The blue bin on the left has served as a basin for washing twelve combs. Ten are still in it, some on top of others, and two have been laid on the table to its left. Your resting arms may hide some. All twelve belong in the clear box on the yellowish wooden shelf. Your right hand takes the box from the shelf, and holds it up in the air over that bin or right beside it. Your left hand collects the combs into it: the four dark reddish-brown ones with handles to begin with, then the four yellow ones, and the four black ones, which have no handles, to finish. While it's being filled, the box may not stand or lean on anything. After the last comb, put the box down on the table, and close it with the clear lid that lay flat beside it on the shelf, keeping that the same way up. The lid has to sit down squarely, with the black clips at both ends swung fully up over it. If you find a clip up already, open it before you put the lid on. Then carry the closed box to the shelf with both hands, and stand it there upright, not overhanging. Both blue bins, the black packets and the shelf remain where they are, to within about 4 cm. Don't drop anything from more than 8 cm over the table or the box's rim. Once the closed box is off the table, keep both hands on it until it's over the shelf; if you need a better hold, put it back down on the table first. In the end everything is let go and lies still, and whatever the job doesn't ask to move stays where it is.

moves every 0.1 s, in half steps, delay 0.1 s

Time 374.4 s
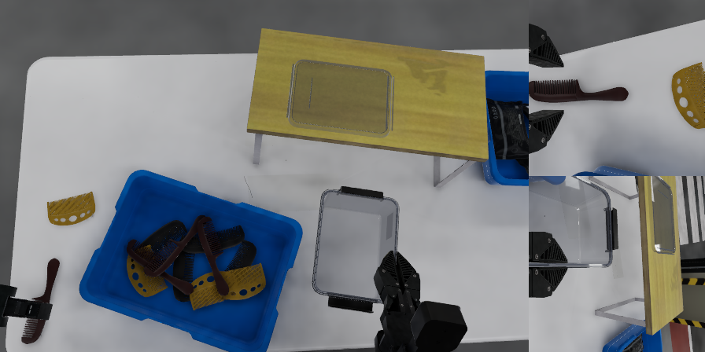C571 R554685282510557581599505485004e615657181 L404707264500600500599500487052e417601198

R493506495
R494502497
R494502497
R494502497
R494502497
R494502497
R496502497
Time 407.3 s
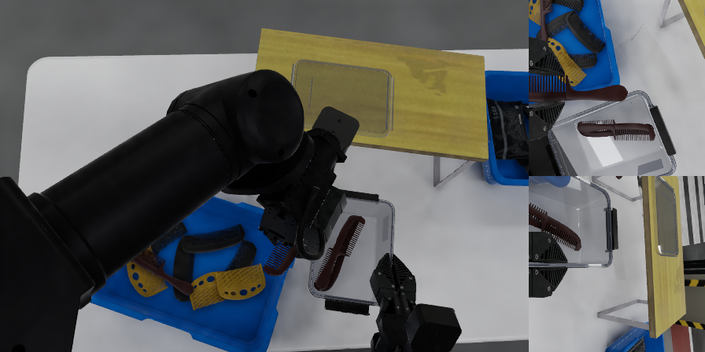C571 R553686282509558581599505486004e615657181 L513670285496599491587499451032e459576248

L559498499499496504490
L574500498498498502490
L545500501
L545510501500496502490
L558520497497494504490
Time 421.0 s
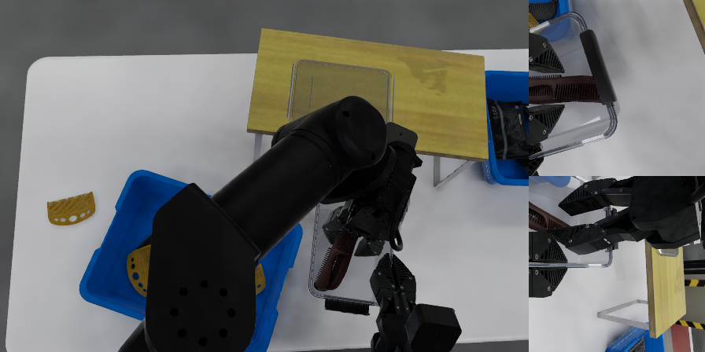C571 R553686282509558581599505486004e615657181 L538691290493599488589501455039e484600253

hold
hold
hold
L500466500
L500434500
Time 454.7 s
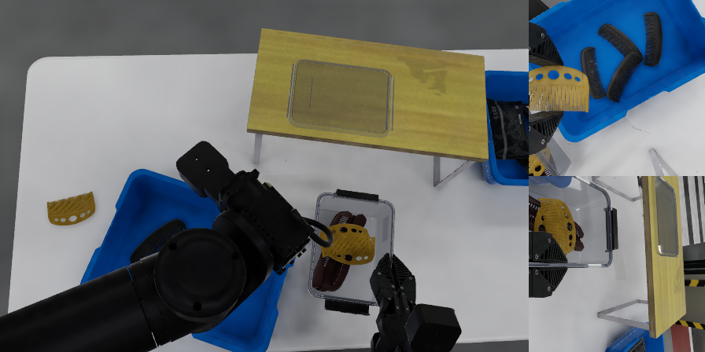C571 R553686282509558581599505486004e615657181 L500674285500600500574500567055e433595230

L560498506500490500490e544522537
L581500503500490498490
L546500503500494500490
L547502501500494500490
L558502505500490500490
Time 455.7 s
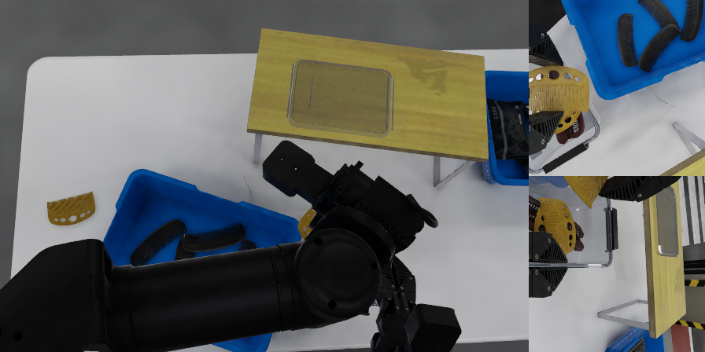C571 R553686282509558581599505486004e615657181 L528673288500600500563500578055e455600245

L546502503500494500490
L524530503
L516558503500496500490
L513570494
L505566495
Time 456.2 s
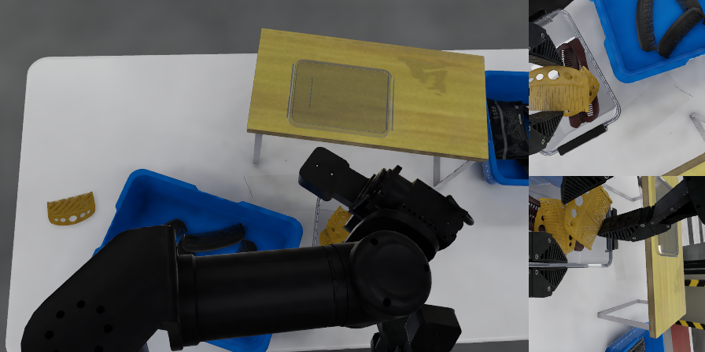C571 R553686282509558581599505486004e615657181 L538681289500600501559499581055e466605249

L498562498e508542489
L499562496e509544487
L502540492
L503514494
L504502499500500500514
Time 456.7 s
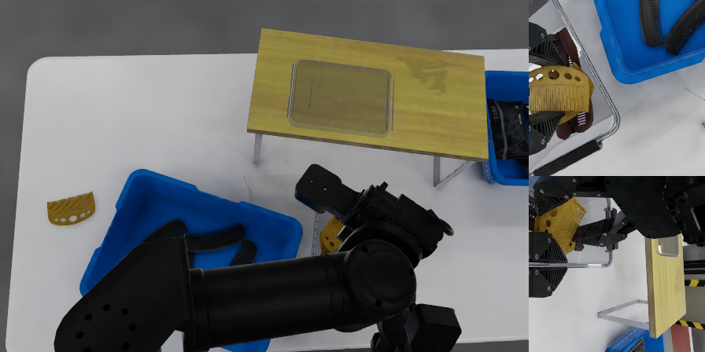C571 R553686282509558581599505486004e615657181 L537692289499600500559500581055e467611247

L504502499500500500509
L502502498500500500507
hold
hold
hold
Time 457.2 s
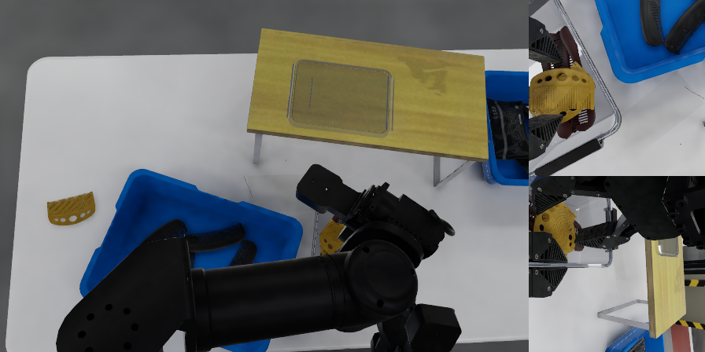C571 R553686282509558581599505486004e615657181 L538692289499600500559500581062e467611247

hold
L500466500
L502430500
L503408507
L501408506
L499444506
L501478506
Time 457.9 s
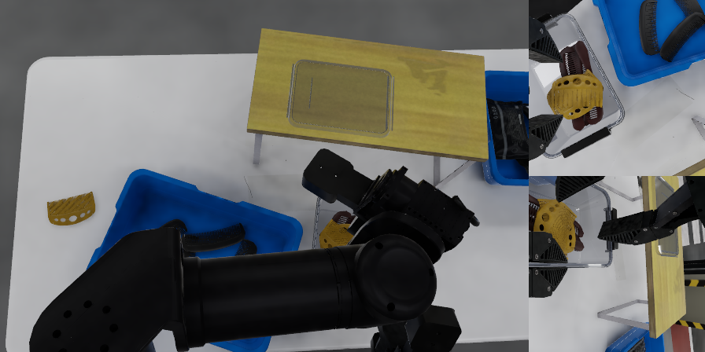C571 R553686282509558581599505486004e615657181 L538676288499600500559501581062e466605249

hold
hold
L468500506500494500500
L439500511500488500500
L424500514500486500500
L452498507500492500500
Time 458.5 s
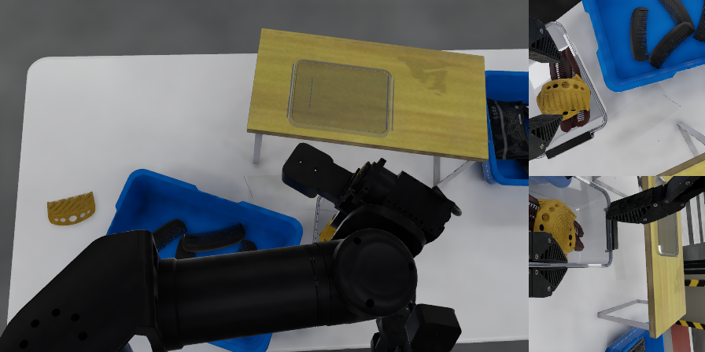C571 R553686282509558581599505486004e615657181 L530675290499600500555500584062e461603247

L452500507500492500500
L441500511500488498500
L426500514500484498500
L452500507498492500500
L454500507498492500500
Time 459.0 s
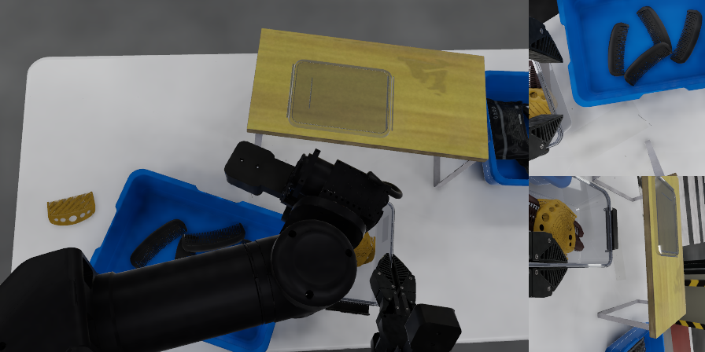C571 R553686282509558581599505486004e615657181 L515675293500600500546500589062e450603242

L439502511500488500500
L424502514500486500500
L452502507500492500500
L451502511500490500505
L440506513500488500505
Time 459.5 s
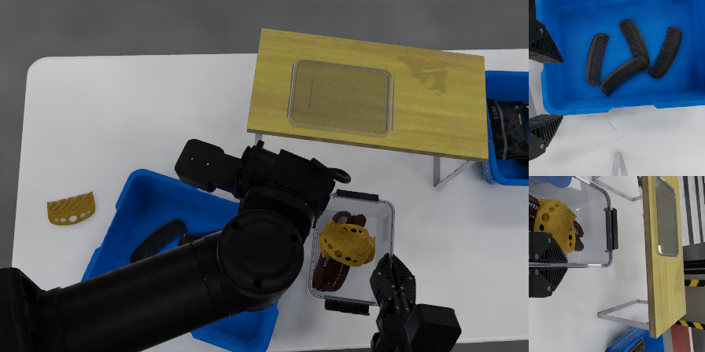C571 R553686282509558581599505486004e615657181 L502675295500600500538501592063e442602237

L424508514500486500500
L449506509500490500500
L449506509500490500500
L441510511500488498500
L424512514500484500500
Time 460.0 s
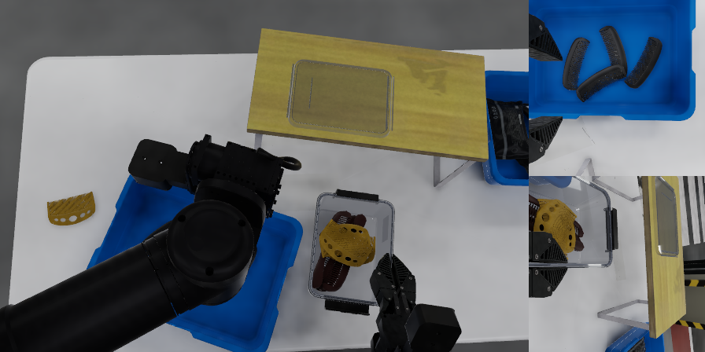C571 R553686282509558581599505486004e615657181 L485677298500600500528500596067e436602232

L449508510500490500500e483512480
L451508511500492500500e486514479
L439512509500488498500
L422512511500484500500
L449508509500490500500
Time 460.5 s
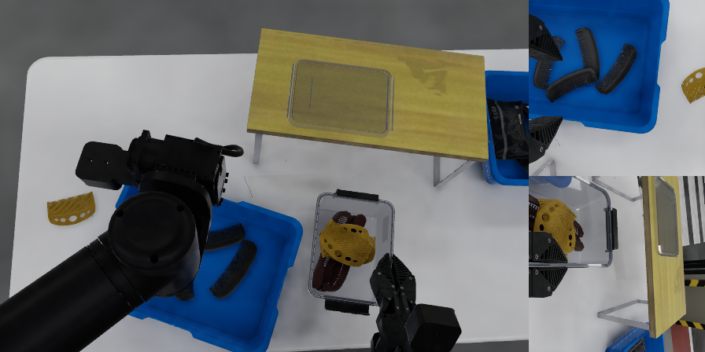C571 R553686282509558581599505486004e615657181 L472679300500600500519500598067e432603227

L451508511500490500505
L439510511500488500505
L422512513500486500500
L447508508500490500500e494514487
L447508508500490500500e496516489
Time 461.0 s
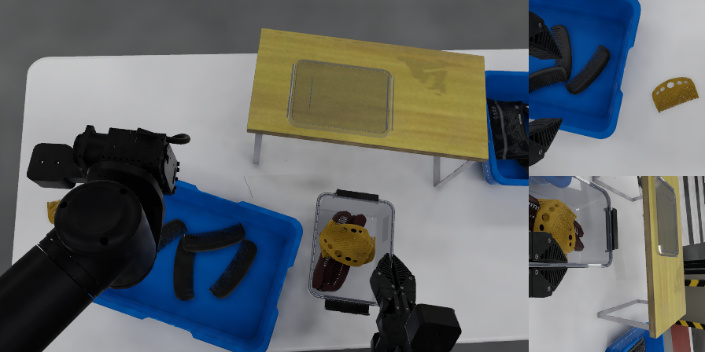C571 R553686282509558581599505486004e615657181 L457681303500600500510500600071e429602223

L441512509500488498500
L424512514500484500500
L447506510500490500500
L449508509500490500500
L439510511500488500500
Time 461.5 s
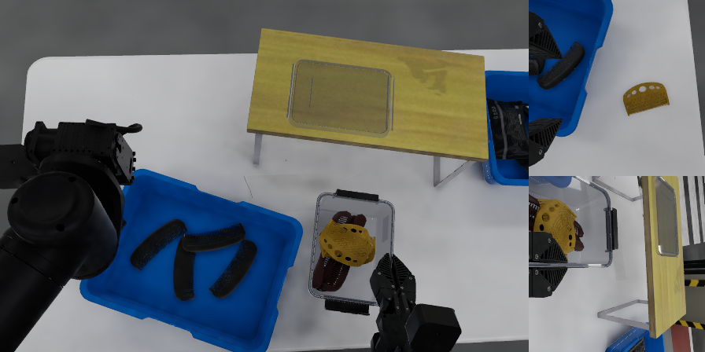C571 R553686282509558581599505486004e615657181 L444684306500600500500500600071e428604221

L422512511500484500500e504516499
L447508508500490500500e504518499
L452512507498490500500
L443514511500488500500
L424516514500484500500
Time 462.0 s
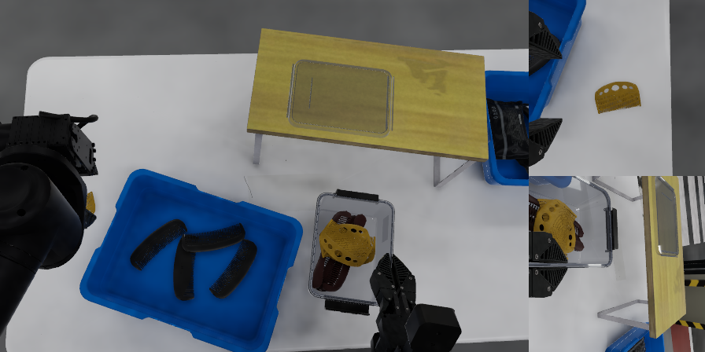C571 R553686282509558581599505486004e615657181 L429687308500600499491501600071e429607222

L451510511500490500500
L468528508500490500500
L472550509502488498500e524534513
L469564502500486500500e530540516
L480546496498490498500
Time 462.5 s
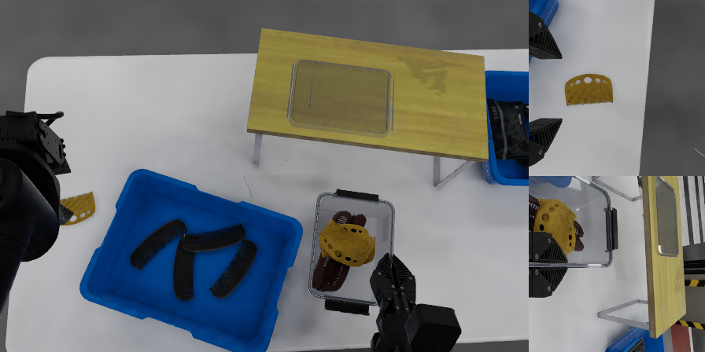C571 R553686282509558581599505486004e615657181 L418694310499600500480500598071e433610225

L490538498500494500500
L494536501
L498540498498496500500
L496532497
L496524499
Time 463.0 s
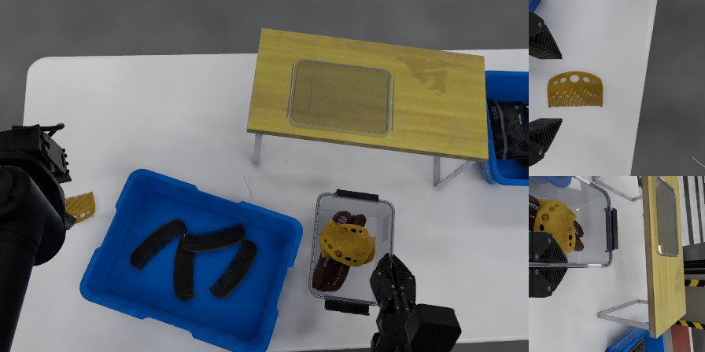C571 R553686282509558581599505486004e615657181 L416705310500600499475500597071e438615228

L496518499500498500500e514518503
L498518500e514520503
L502518498501496496500
L498516500
L498516500
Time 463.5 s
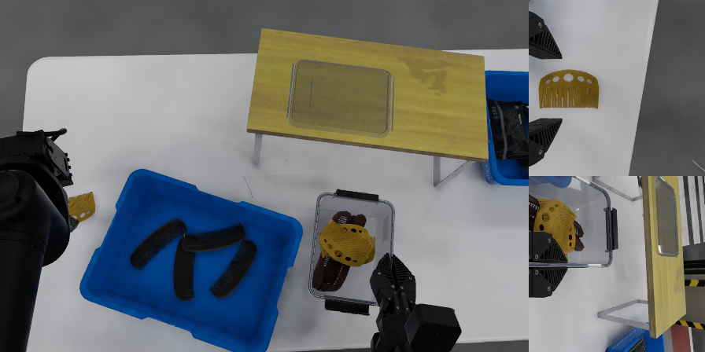C571 R553686282509558581599505486004e615657181 L415709310500600500474500596071e441618229

L500510500
hold
hold
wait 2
L504512503
L505520505
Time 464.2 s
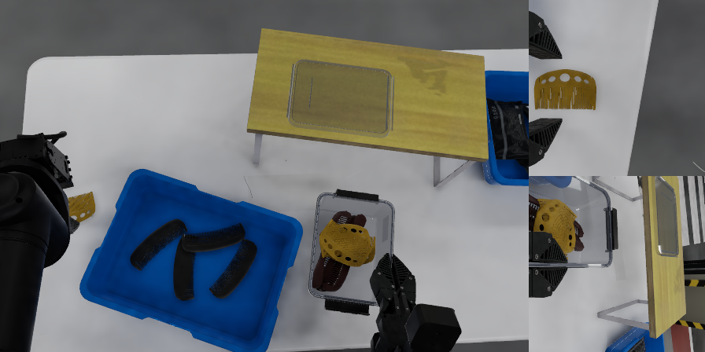C571 R553686282509558581599505486004e615657181 L415711310500600500473500596071e443618230

L504516503
L500512502
L500512502
L502514500500498502500
L498512500
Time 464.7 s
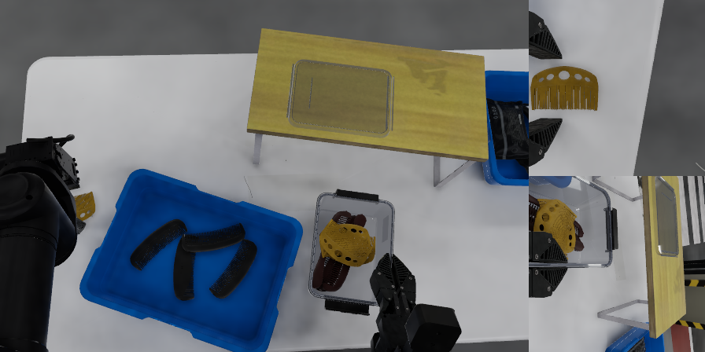C571 R553686282509558581599505486004e615657181 L416715311500600500473500596071e447619233

L498514500
L498508500
L498506500
L498506502
L498504500
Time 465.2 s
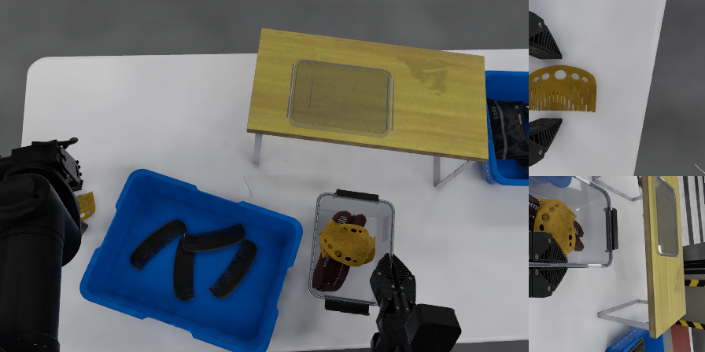C571 R553686282509558581599505486004e615657181 L416718311500600500473500596071e450620235

hold
hold
L496502497
L496502497
hold
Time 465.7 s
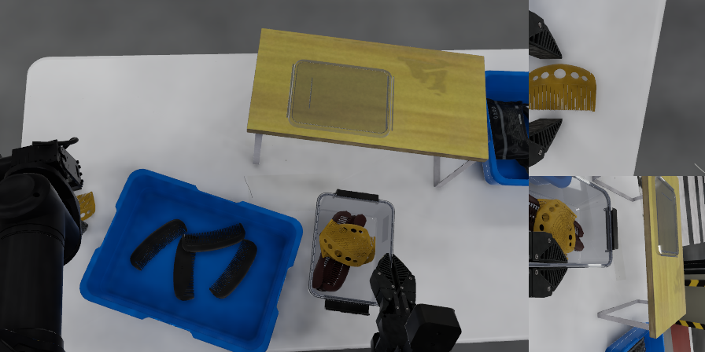C571 R553686282509558581599505486004e615657181 L416718311500600500473500596072e451619236

hold
hold
L500498498500500500494
L500496498500500500494
L500496498500500500489
L502496498500500498491
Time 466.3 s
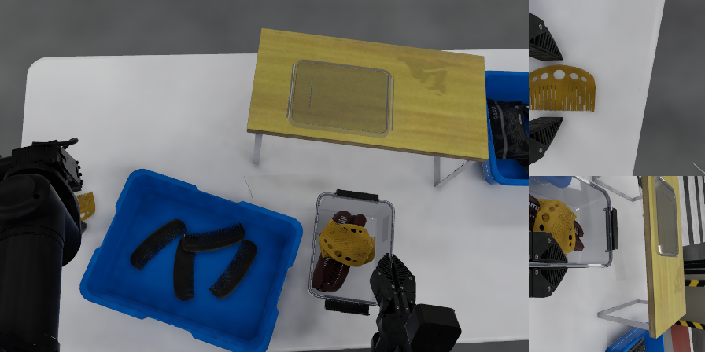C571 R553686282509558581599505486004e615657181 L415717311499600500473500596067e450620235

L502498498498500498490
L500498498498500500493e504500503
L500498498500500500480
L500500498500500498482
L500502498500500500487e504502501
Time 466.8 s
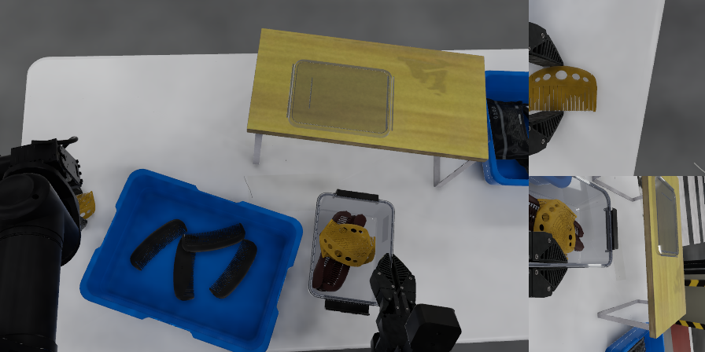C571 R553686282509558581599505486004e615657181 L416717311500600500473500596055e449620234

L500502498500498500487
L502502498500498498487
L501486496
L501470494
L504428491
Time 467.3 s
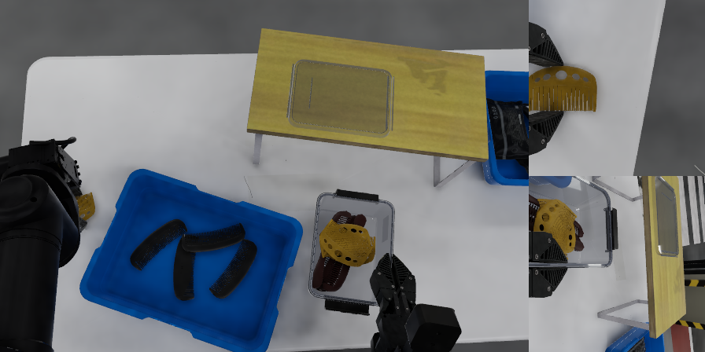C571 R553686282509558581599505486004e615657181 L416715310500600499472501596055e446620232

L509396485
L507428495
L507474505
hold
hold
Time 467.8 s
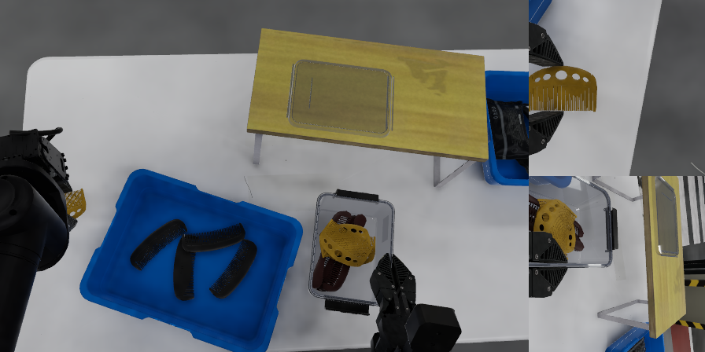C571 R553686282509558581599505486004e615657181 L416702307500600499473501596055e435617223

hold
hold
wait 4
L518456500500510500490
L537414499500520500490
L553422500502520500490
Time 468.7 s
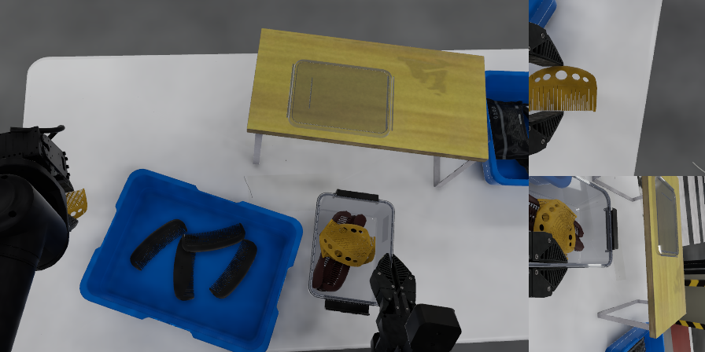C571 R553686282509558581599505486004e615657181 L419696306500600498477502597055e434616222

L564450498502518500490
L571468491500516500490
L542482492500510500490
L545490490500510500490
L556490486500512500490e491486494
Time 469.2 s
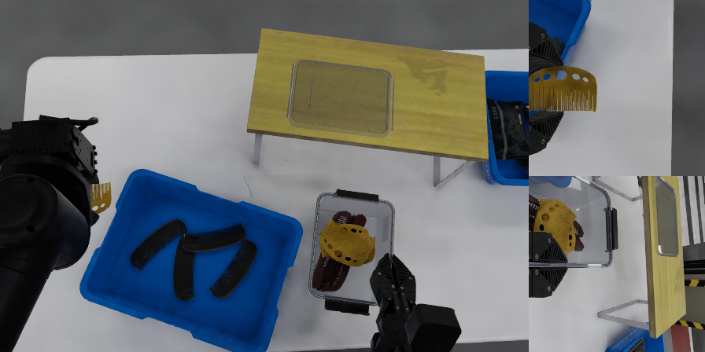C571 R553686282509558581599505486004e615657181 L432685306500600499489501599055e430613219

L574488486500516500490e492486498
L546490493502512502490
L548490493502512500490
L557486489500512500490
L572486485500516500490
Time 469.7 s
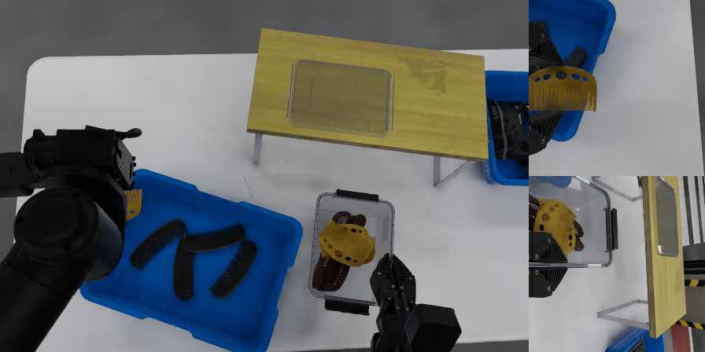C571 R553686282509558581599505486004e615657181 L446683303500600500499500600055e429612218

L551492491500510500490
L551490491500510500490e502484513
L559488489500512500490e503482515
L571484489502516500490
L548490493500512500490
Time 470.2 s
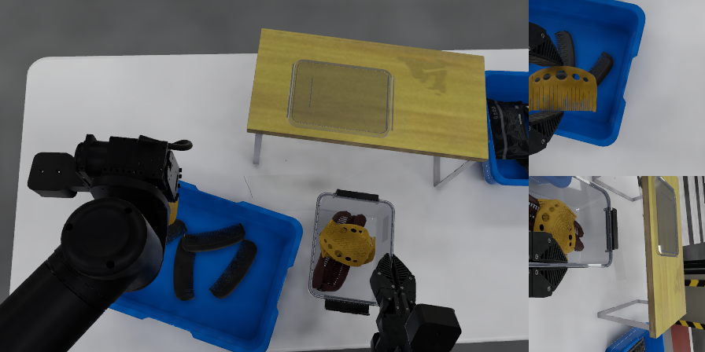C571 R553686282509558581599505486004e615657181 L461680299500600499510501600055e430610221

L551490491500512500490
L559486491502512500490
L578484487502516500490e513484527
L551488491500512500490e508476522
L548488493500512500490
